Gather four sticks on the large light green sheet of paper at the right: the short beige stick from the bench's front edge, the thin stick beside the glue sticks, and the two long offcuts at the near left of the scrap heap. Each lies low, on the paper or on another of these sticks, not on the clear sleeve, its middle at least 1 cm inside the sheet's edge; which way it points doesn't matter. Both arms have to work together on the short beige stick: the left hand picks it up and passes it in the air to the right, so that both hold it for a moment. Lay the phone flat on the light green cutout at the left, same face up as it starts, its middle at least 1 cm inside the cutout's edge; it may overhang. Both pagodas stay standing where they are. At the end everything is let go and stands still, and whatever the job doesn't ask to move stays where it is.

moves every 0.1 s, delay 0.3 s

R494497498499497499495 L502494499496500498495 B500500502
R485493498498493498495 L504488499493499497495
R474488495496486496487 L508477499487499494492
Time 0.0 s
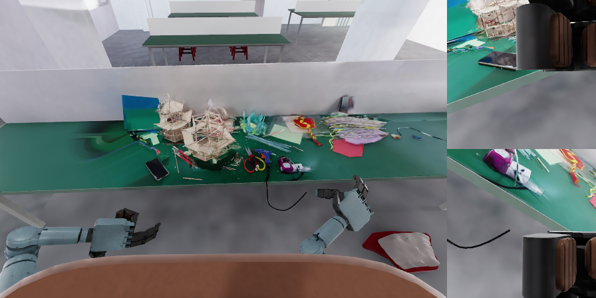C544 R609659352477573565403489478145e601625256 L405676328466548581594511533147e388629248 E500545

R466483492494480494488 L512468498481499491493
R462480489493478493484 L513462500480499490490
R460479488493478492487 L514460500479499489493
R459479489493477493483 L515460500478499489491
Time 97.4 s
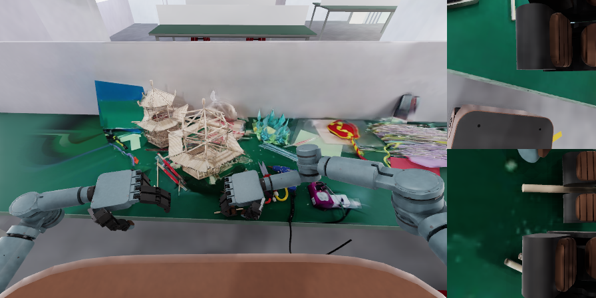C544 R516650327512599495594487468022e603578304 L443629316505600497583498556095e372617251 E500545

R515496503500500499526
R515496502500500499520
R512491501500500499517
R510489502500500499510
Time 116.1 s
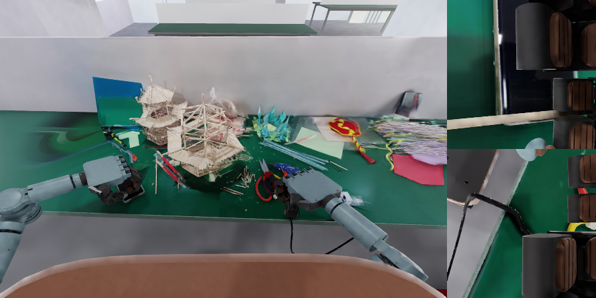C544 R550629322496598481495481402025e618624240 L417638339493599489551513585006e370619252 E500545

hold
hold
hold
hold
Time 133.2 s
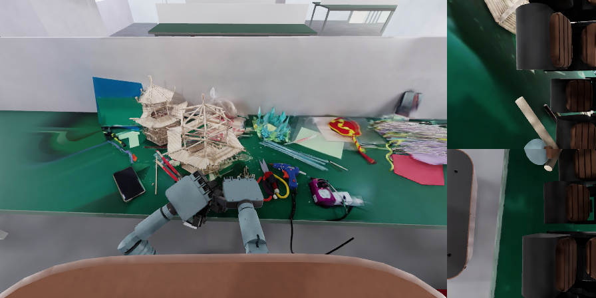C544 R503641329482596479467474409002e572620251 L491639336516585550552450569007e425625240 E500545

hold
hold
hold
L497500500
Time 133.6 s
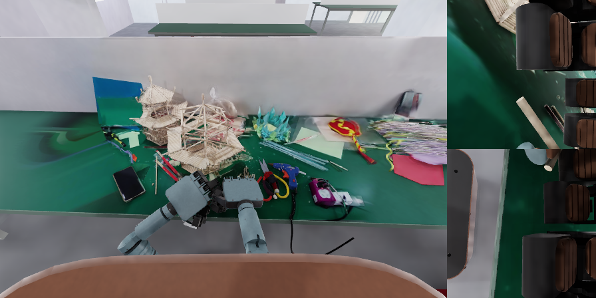C544 R503641329482596479467474409002e572620251 L491639336516585550552450569024e425625240 E500545

L494499501
L489497503
L484496505
L481495506
L480495506
L481495505501500500505
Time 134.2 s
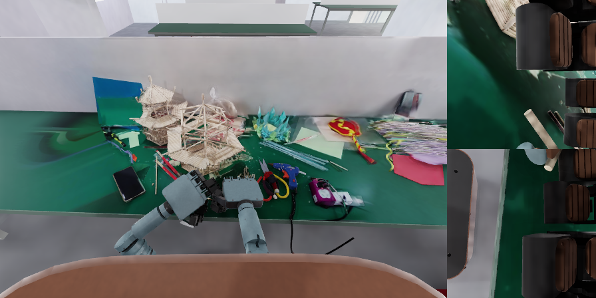C544 R503641329482596479467474409002e572620251 L489639336516585550552450569024e423625240 E500545

L482496505501500500505
L487497504
L491498503
L496499501
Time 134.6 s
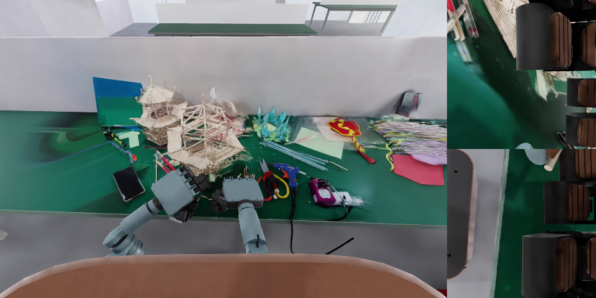C544 R503641329482596479467474409002e572620251 L480636339516585550552450569027e418626242 E500545

hold
hold
hold
hold
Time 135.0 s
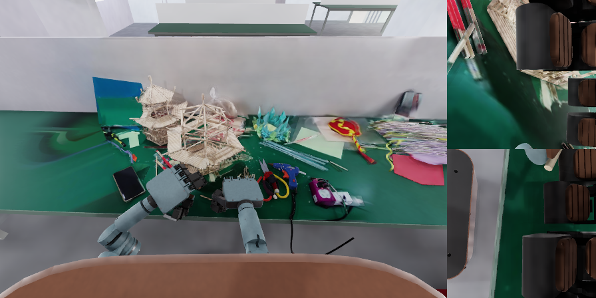C544 R503641329482596479467474409002e572620251 L477635340516585551552449569028e416627243 E500545

R504498501 L493499498
R507495502 L486497496
R513489504 L473493493
R519484505 L462489490
R527484506e518505509 L456491487498500501506
R532486507e523506510 L454493486497500502506
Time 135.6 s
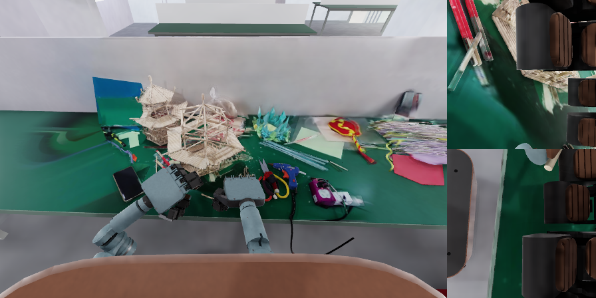C544 R505639330482596479467475409002e574620252 L472634339516585550552449569028e412627241 E500545

R540489508 L454497485494500504517
R544491508 L454501483490500505515
R547492509 L453503483488500505524
R547493510 L453504482487500505519
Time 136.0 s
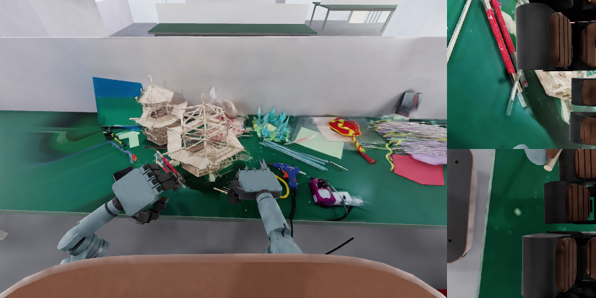C544 R517633332482596479467474409002e581622254 L454630333516587546553453571036e399628236 E500545

R548496512501500499500 L453505483487500506526e462490491
R549498514502500498500 L453505483487500506518e463488493
R550500516503500498500 L453504483488500506525
R551501517503500497500 L453505482487500506519
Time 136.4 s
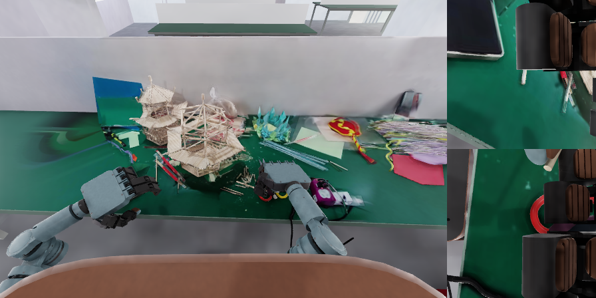C544 R537630336482596479467474409002e595624254 L434630325510595528555471578068e382625231 E500545

R551502517503501496500 L456505483487500505524
R551502517504501497500 L458504485488501505516
R552503517504500497500 L468503489492501504513
R552503516503500496500 L479503493495500503508
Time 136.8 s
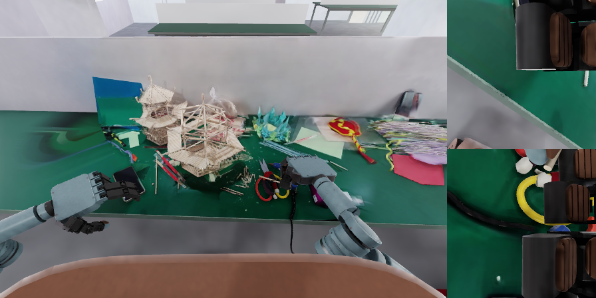C544 R558630343486598483467479408002e611623253 L415632318503600509557491582101e366619228 E500545

R552503516503500496500 L490502496497500501500
R551503517503500496500 L497501499
R552503517503500496500
R552502517504500496500
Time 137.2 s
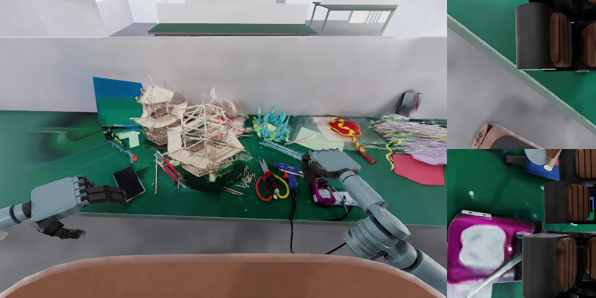C544 R579630350490599489466486407002e627619250 L403633313499600498557503582118e358613227 E500545

R552502517504500496500
R551503516503500496500
R549503516503501497500
R547502515503501497500
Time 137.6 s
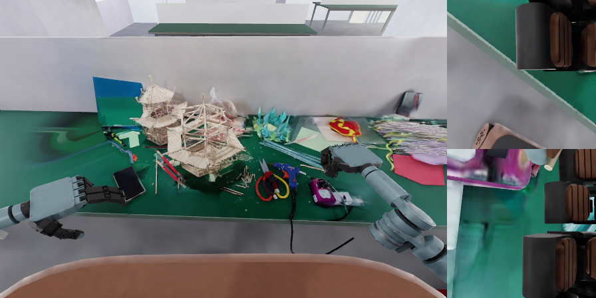C544 R597630357494600493467492406002e638614246 L402633313499600497557503582118e357613227 E500545

R535502511
R523501508501500499500
R510500504
R503500501
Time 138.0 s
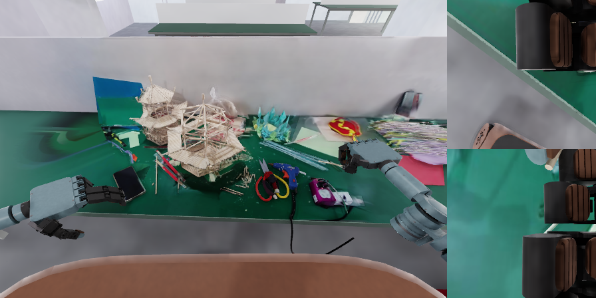C544 R619631364500600498466498406002e642612244 L402633313499600497557503582118e357613227 E500545

hold
hold
hold
B505500499
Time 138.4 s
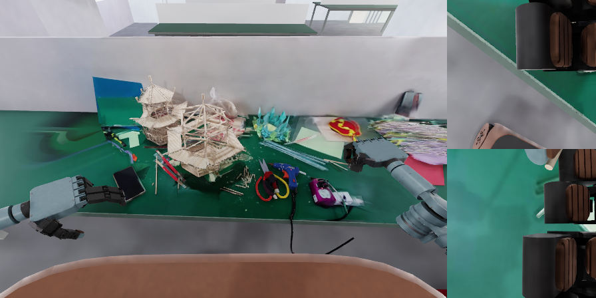C544 R623631366500600499466499406002e643611245 L402633313499600497557503582118e357613227 E500545

B510500499
B515500498
B518501498
B518501498
B518501498
B518501497
B518501497
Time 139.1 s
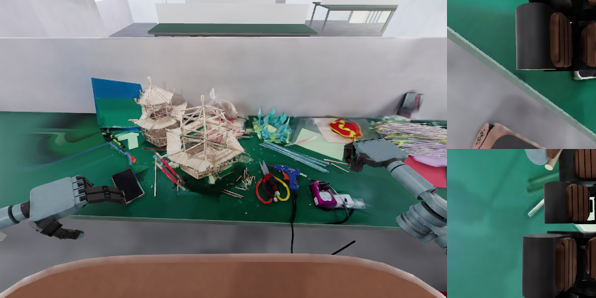C545 R620638365500600499466499406002e640618244 L400640311499600497557503582118e355620225 E500545

B518502497
B518502497
B518502498
B518502498
